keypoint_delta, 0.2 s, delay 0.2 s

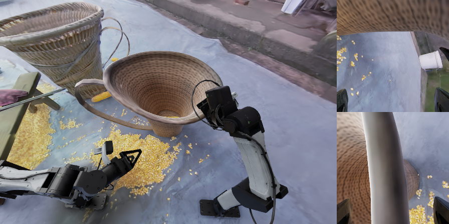R 185 465 392, 2 66 75, 61 59 -53, 76. L -120 533 213, 62 31 72, 49 -87 -5, 80. Camera 900, 2 77 63, 100 -2 0

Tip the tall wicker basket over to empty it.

R500501511514511492498489508 L500500500502496500498504500
